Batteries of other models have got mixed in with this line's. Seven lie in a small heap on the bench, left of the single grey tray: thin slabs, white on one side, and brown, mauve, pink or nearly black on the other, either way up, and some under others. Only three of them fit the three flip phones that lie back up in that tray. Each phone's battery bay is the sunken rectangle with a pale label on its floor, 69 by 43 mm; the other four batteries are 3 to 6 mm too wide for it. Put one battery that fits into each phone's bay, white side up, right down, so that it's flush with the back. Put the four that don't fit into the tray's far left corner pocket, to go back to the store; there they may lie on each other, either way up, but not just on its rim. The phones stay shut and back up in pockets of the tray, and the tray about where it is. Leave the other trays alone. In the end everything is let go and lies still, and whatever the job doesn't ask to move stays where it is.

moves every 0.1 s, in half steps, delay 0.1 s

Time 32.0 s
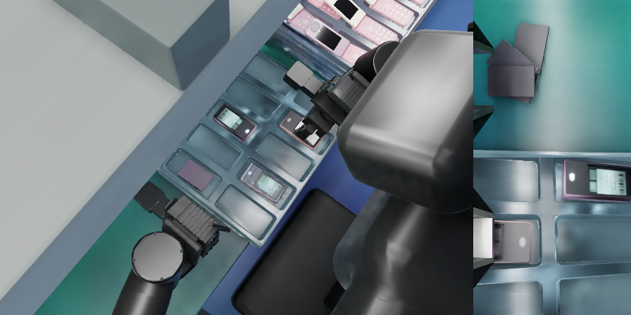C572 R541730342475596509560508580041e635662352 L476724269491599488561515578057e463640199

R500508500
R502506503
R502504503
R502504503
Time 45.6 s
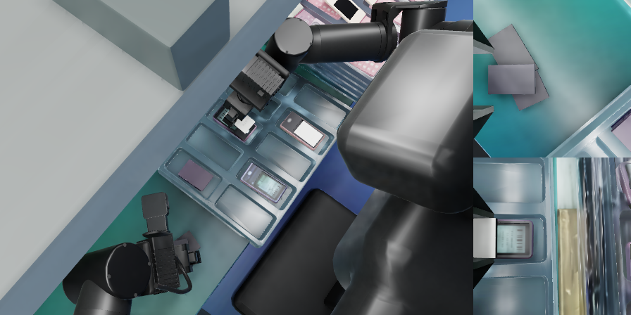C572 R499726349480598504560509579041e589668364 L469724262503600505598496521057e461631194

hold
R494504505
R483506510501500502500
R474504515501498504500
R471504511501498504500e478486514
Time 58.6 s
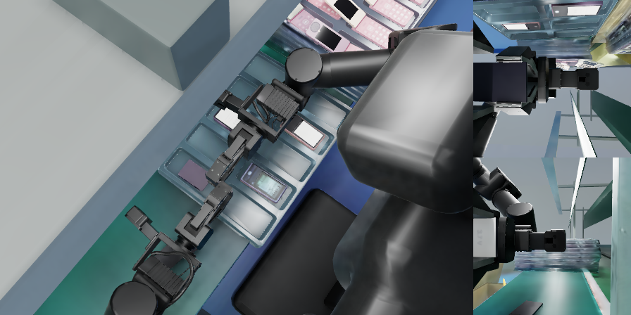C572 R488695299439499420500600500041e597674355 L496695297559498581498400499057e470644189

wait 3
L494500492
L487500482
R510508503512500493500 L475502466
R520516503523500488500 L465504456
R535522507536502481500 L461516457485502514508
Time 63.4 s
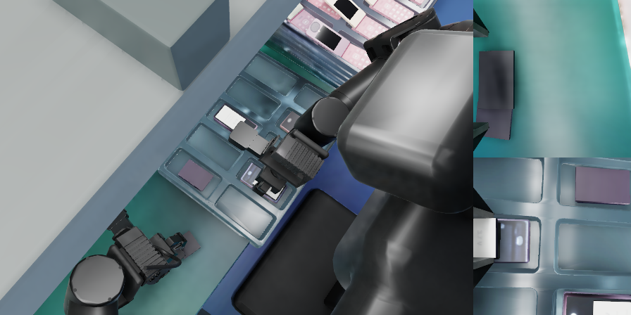C572 R516731309480598503554509584041e594670360 L460729264503600503573496568087e464637193

R503502500e492488516
R502502503503498500500
hold
R502502499503500498500
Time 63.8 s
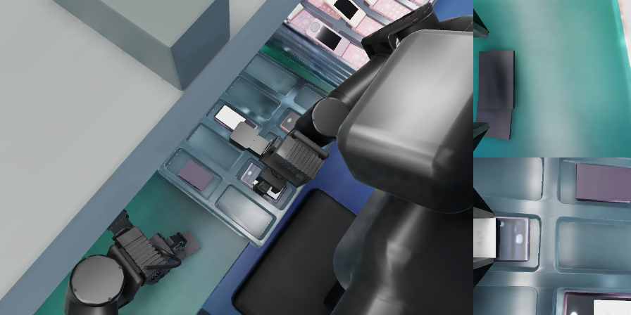C572 R516732309480598504554508584041e593669362 L460729264503600503573496568087e464637193

R500500500505500496500
R499500496503500498500e481496504
R499502496503502498500e479494508
R502502499505500496500
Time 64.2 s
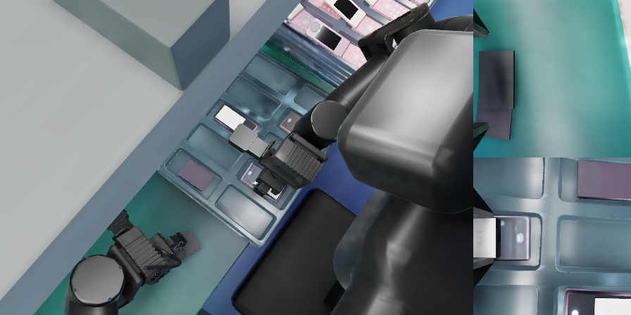C572 R517732309482598507555504583041e591669362 L460729264503600503573496568087e464637193

hold
hold
R502500496
R502500496e487490510
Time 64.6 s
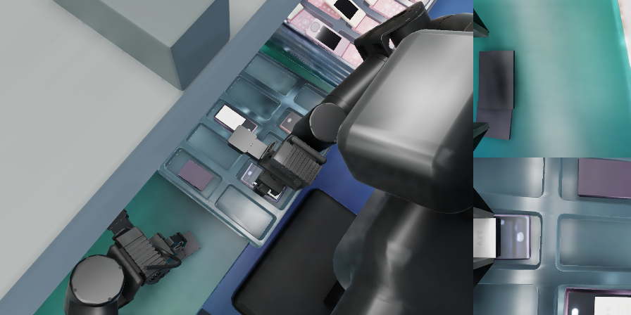C572 R517732309483598509555502583041e589669362 L460729264503600503573496568087e464637193

R503500498e485488514
R500498500503500500514
R501500502503500500510
R502500499500500500507
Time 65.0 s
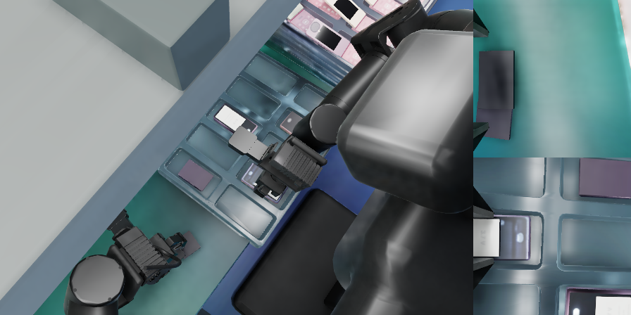C572 R517732309483598510555501583047e588668363 L460729264503600503573496568087e464637193

hold
hold
hold
hold
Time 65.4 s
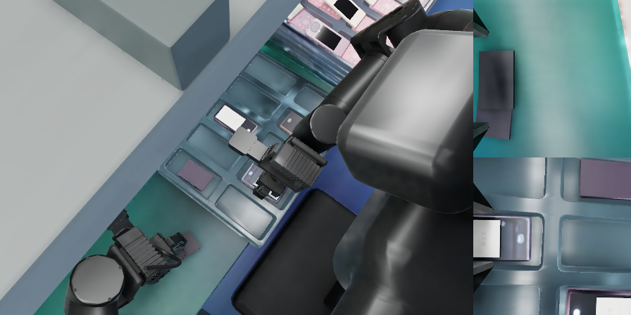C572 R517732308483598509555502584051e587667364 L460729264503600503573496568087e464637193

hold
R500490500
R500480500
R498484501
R498494501e493494508
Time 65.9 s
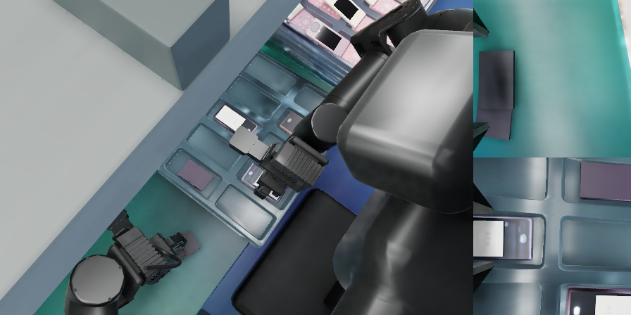C572 R517730308483598509555502584051e587667364 L460729264503600503573496568087e464637193

hold
hold
hold
hold
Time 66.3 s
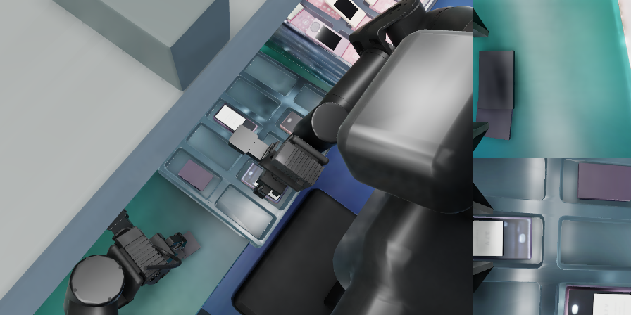C572 R517730308483598509555501583051e586666365 L460729264503600503573496568087e464637193

R492496506499500498490
R482494513499500496490
R467494522498502494476
R461498524497502492482
R464502522499502496480e456474518
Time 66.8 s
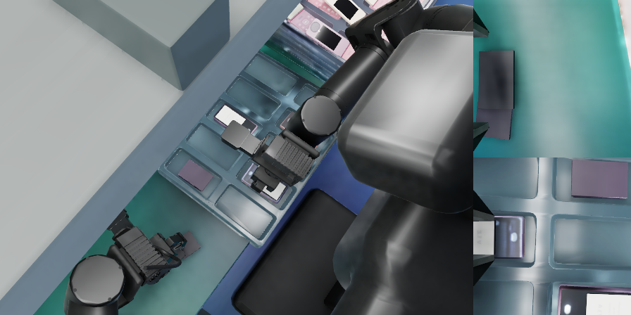C572 R514729311488599507555501583032e583665366 L460729264503600503573496568087e464637193

R472504519500502497489e459472518
R486510511502500499493
R494514505
R499514498
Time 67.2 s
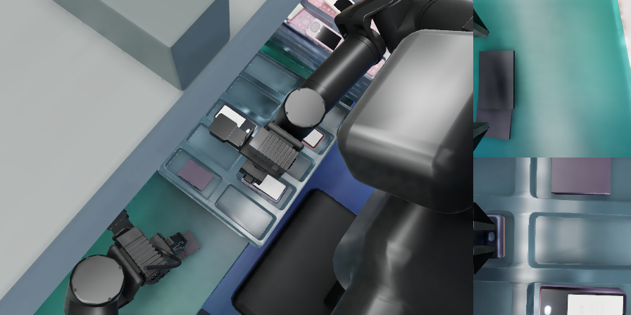C572 R510730314489599507556500583017e577661368 L460729264503600503573496568087e464637193

R500510497e483486508
R500506497e480482513
hold
R500498497
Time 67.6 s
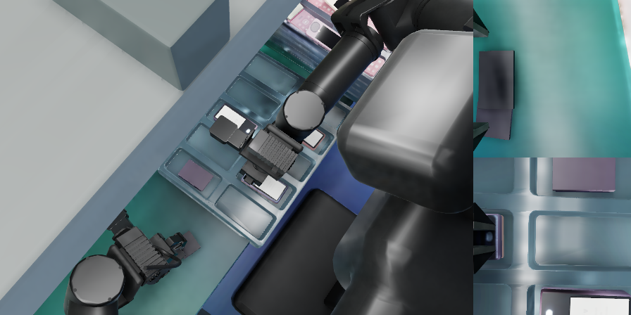C572 R510732314490599507557500582017e576659369 L460729264503600503573496568087e464637193

R504500495
R505500494e486486508
R508500494e484482509
R505498496
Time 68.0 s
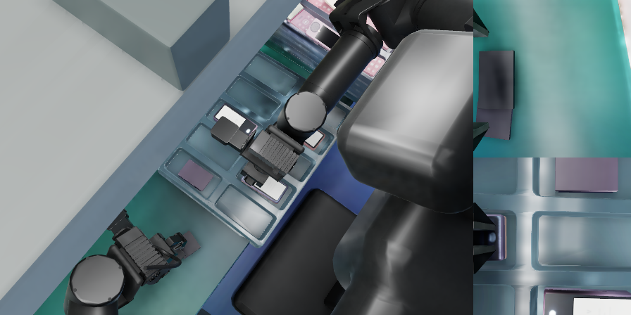C572 R511732313490599507557500582017e575658370 L460729264503600503573496568087e464637193

R505500496
R503500498
Re485486506
Re485486506
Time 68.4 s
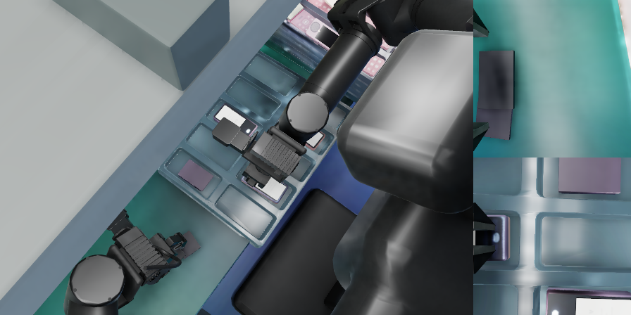C572 R512732312490599507557500582017e574657371 L460729264503600503573496568087e464637193

hold
R496494498
R497488500
R505488494500498500510
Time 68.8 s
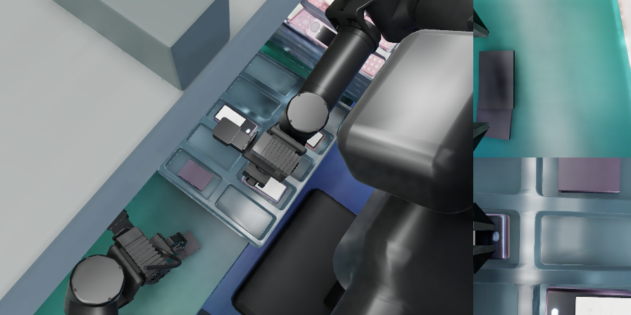C572 R512732313490599507556500583017e572655372 L460729264503600503573496568087e464637193

R513488490500498500510e489484508
R522494489503500500523e489484508
R520496490503500500518
R519498488500500500512
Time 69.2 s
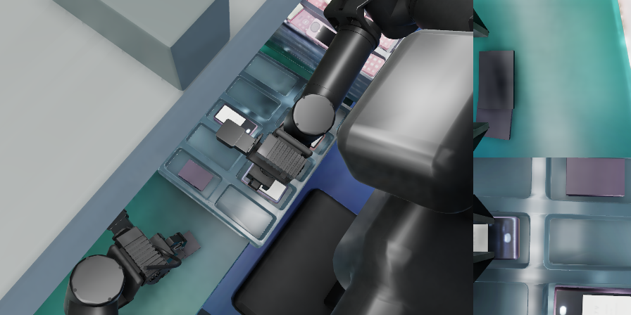C572 R514730311489599508556500583035e571654373 L460729264503600503573496568087e464637193

R514498492
R515500494502500499513e485484506
R515500496502500499512e480480507
R509498496501498502509
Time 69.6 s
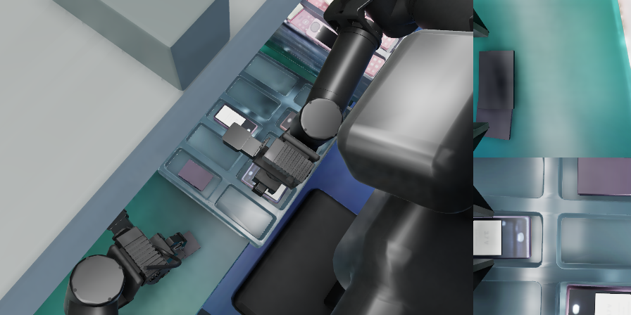C572 R517729309489599508556500583049e571654373 L460729264503600503573496568087e464637193

R509500496
R509500496
R510500497e478482504
R507502500e478482504
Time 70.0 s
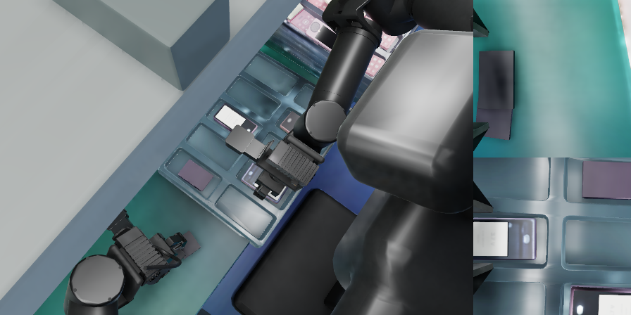C572 R518729307489599507556500583054e570652373 L460729264503600503573496568087e464637193

hold
hold
hold
hold
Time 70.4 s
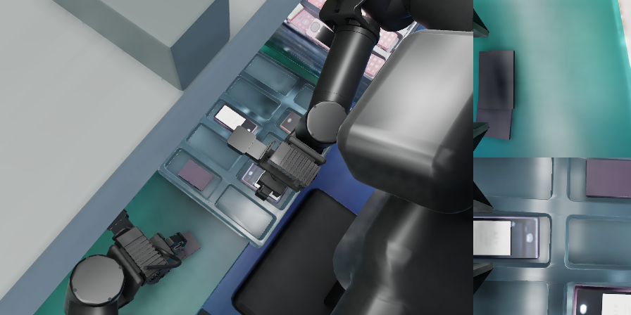C572 R519729307489599508556500583054e568651374 L460729264503600503573496568087e464637193

hold
hold
hold
hold
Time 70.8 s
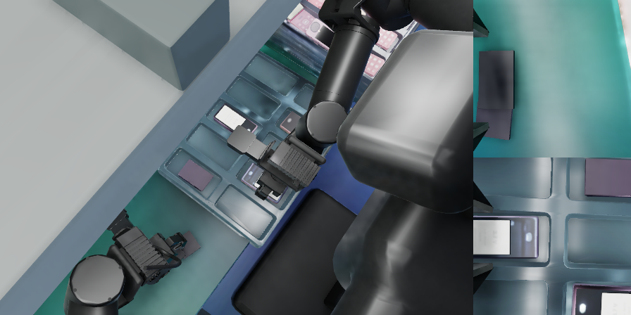C572 R519729308489599508556500583054e568650374 L460729264503600503573496568087e465638193

R500482500 L500514500
R500464500 L500528500500500497500
R502446526492500506500 L504538499
R507440552482502509500e562432563 L504540499501500494500
R515438591471504514500e620406580 L507534500
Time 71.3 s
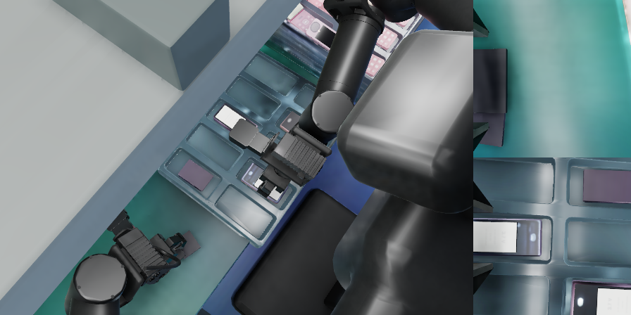C572 R520721309487599502555505583054e573645378 L459734264504600504573495568087e465639194

R516434612464502519500 L503526498
R521440629462504519500 L504518499
R518442631461506521500 L502510499
R520456630464508519500 L502504499500500500494
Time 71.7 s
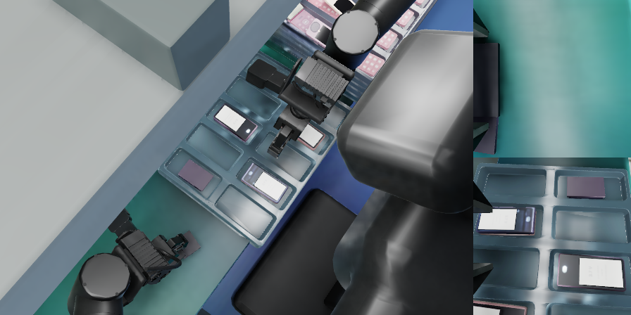C572 R524709327475593473552536578054e600627390 L460739264505600504573493568087e465641196

R518464621466506515500 L502502499500500500494
R513476595476504511500 L503502498500500500483
R508484574484506509500 L502502499500500500486
R505492536494502505500 L502502499499500498491
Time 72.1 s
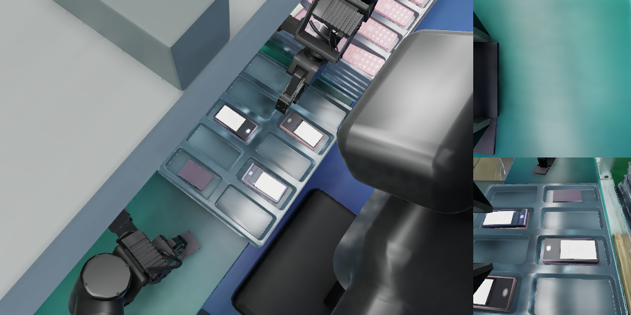C572 R528703346465581453548558565054e617618389 L460739264505600504573494568078e465642196

R502500519 L502500499499500498494
R501500504 L502496499498500501494
L502492499498500501494
L500482500500500500504
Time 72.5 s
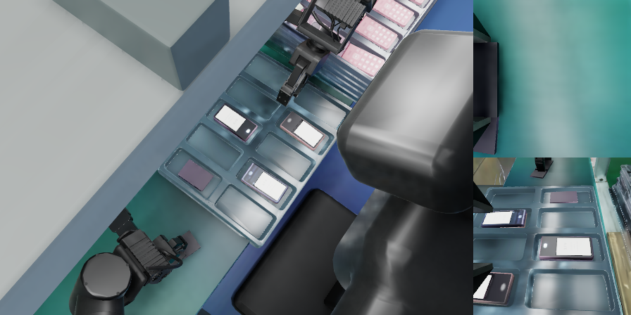C572 R528702349464580452548560564054e618617388 L460739264505600503573494568076e465641196

L496472498
L493458500
L492452503
L492468503
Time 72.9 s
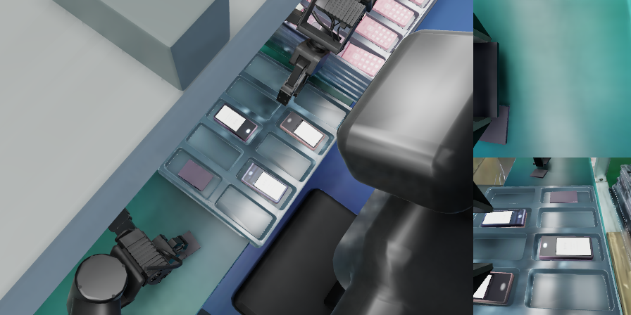C572 R528702349464580452548560564054e618617388 L461733264506600503573494568076e465639194

L494486502
L497496500
L497496500
L496498501
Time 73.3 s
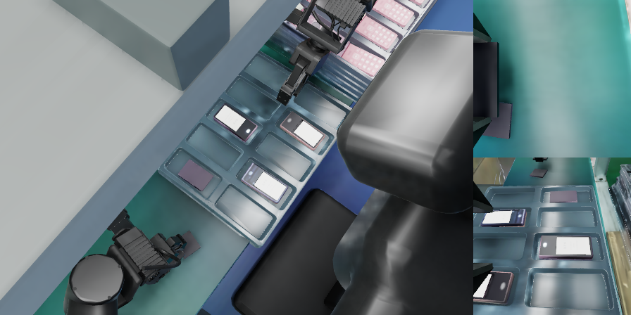C572 R528702350464580452548560564054e618617388 L461731264506600503573494568076e464638194

L496498501
L497498502
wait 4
L505498514500512500500
L509496528500522500500
L515494551501538502500
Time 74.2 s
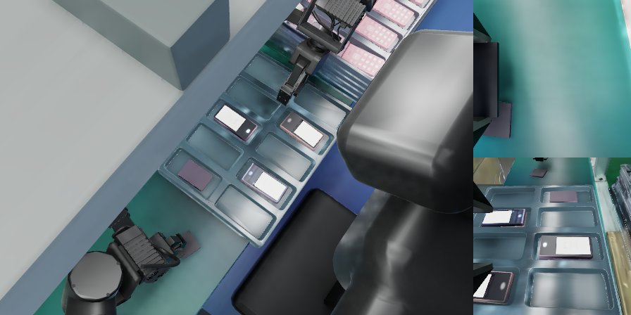C572 R528702350464580452548560564054e618617388 L461730265505600502577494564076e464639196

L521494564500550503500
L525492576501556502500
L523490580502558503500
L521492579501558504500
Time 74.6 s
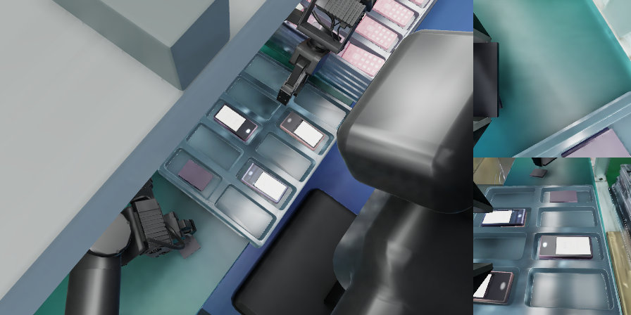C572 R528702350464580452548560564054e618617388 L464729277504600500594496533076e461642210

L526494578500556503500
L527498577500556503500
L525500576500558503500e489472593
L529502576501560502500e486452592
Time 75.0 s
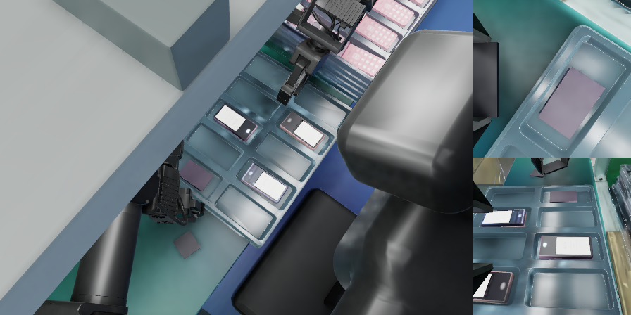C572 R528702350464580452548560564054e618617388 L468729292502600499600498494076e459643229

L521502574501560504500
L519504568499558506500
L519506566499558506500
L514514552499538506500
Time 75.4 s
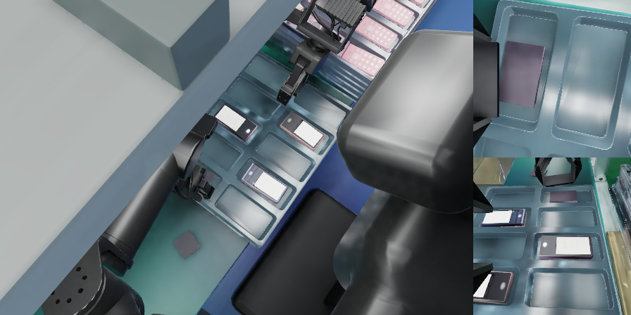C572 R528702350464580452548560564054e618617388 L473731307500600499589499454076e458635246

L510522540498518504500
L507528522498506501500
L506530508
L503524498
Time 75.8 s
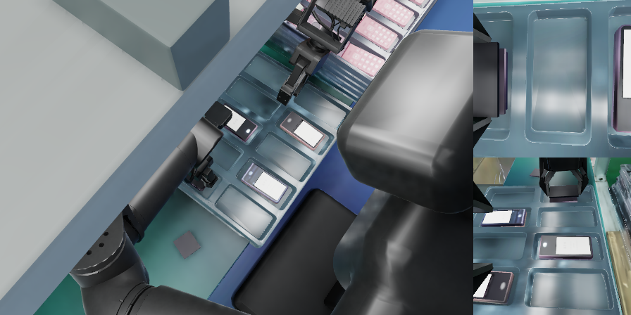C572 R528702350464580452548560564054e618617388 L475734315498600499582502443076e460632255

L504516495
L503508498
L503504498
L503504498500502500514
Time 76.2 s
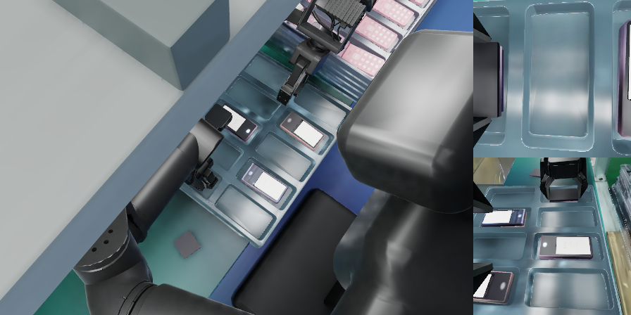C572 R528702350464580452548560564054e618617388 L475736314498600499582501443076e461633255

L503504498500502500509
L503502498499500498506
hold
hold
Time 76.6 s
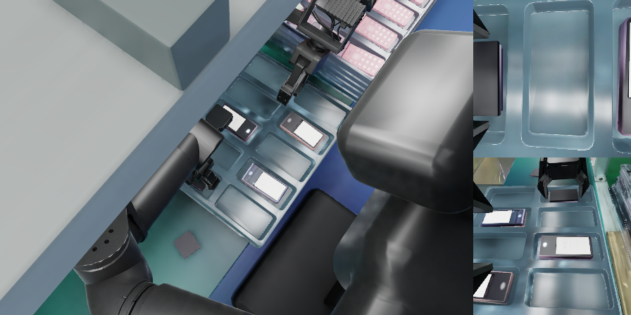C572 R528702350464580452548560564054e618617388 L475737314498600499582501443085e461633255

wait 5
L500490500
L500480500
L496460495501502502500
L492448489
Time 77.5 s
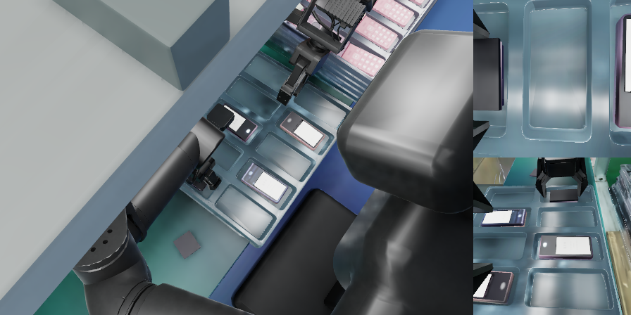C572 R528702350464580452548560564054e618617388 L476735314499600498582500443085e460632254

L486456451501512502486
L483468413503520500486
L481482377500524500480
L479488368500526500488
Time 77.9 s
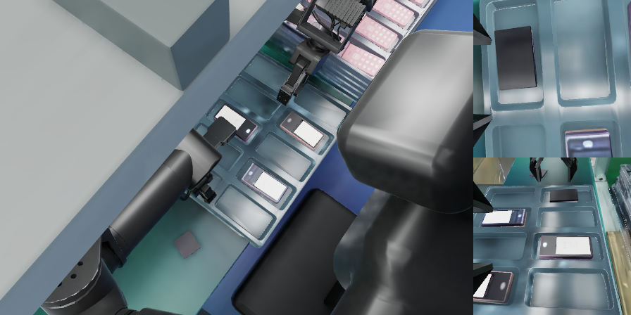C572 R528702350464580452548560564054e618617388 L475727302499600500575501434072e455625244

L480498373500526500492
L480504380500522500500
L486504408498516501500
L490502433498510501500e502486439
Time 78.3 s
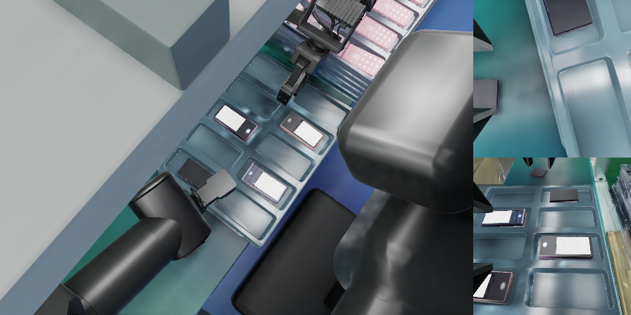C572 R528702350464580452548560564054e618617388 L472728278499600500562501422062e451616225

L493500470e501496464
L498500487
hold
hold
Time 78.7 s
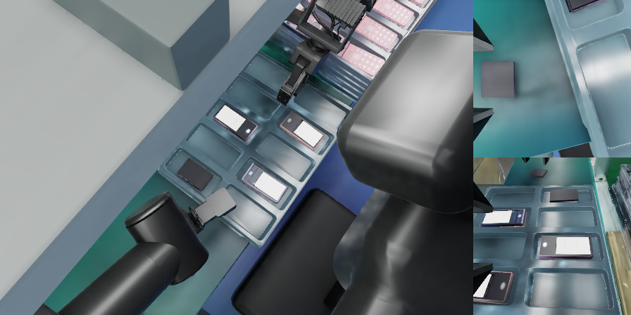C572 R528702350464580452548560564054e618617388 L472728272499600500559501419062e451615219

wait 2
L497514500502500499500
L499528498
L499540496500500497500
L500544497
L500536497
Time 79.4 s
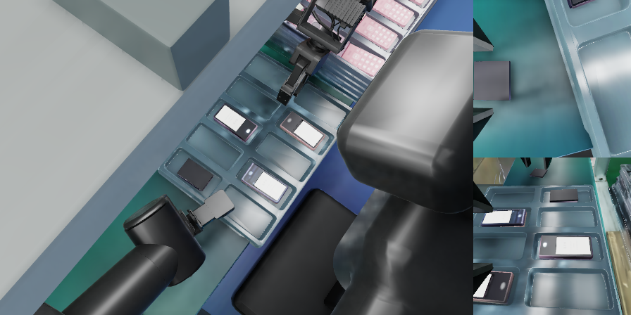C572 R528702350464580452548560564054e618617388 L471733273500600501559501419062e451617219

L503528498
L503518500
L500510503
L500504503500500500493
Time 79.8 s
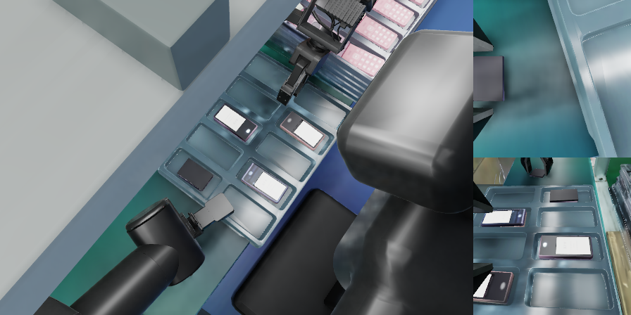C572 R528702350464580452548560564054e618617388 L471738272501600501559500420062e452620221

L500502503500500500493
L500502503500500500483
L501502504500500500486
L501500504502500499490
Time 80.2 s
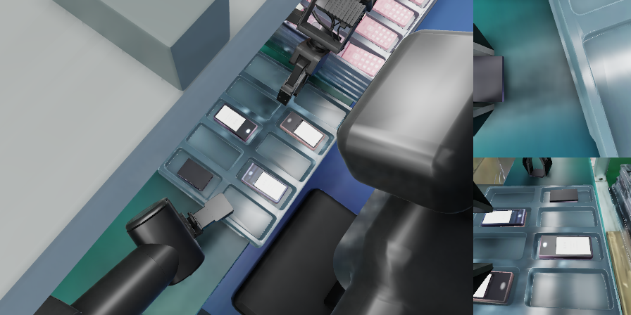C572 R528702350464580452548560564054e618617388 L471738272501600500560500420050e452621221

L501502502502500499494
L501498502500500500494
L500494500500500500494
L500480500500500500505
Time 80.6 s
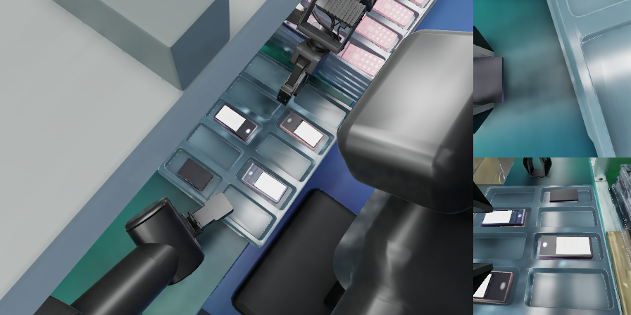C572 R528702350464580452548560564054e618617388 L471738272501600501560500420048e452620221

L498470501
L497460500
L497454500
L496470501
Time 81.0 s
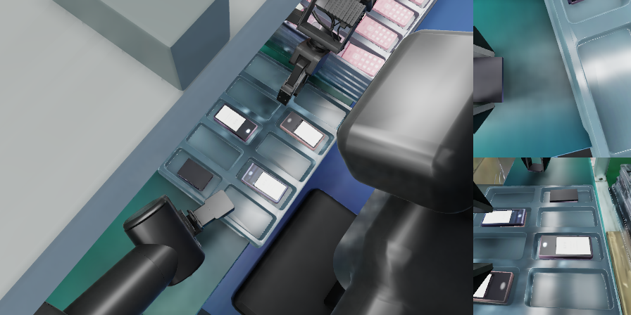C572 R528702350464580452548560564054e618617388 L472732272502600501559500420048e451617219

L494488502e500500487
L496498498e503506490
hold
hold
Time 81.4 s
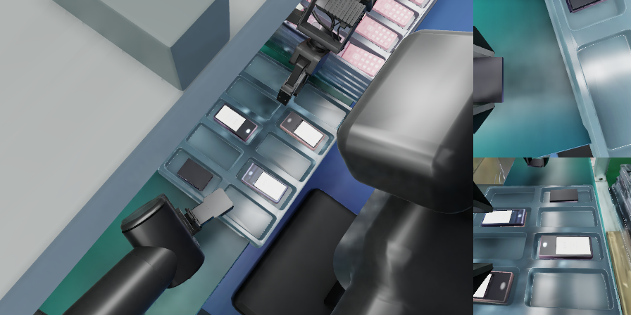C572 R528702350464580452548560564054e618617388 L471729272501600501559500420048e451616217

hold
L502498516500496500500
L504494532500492500500
L505490564501488502500
L505488584501482502500
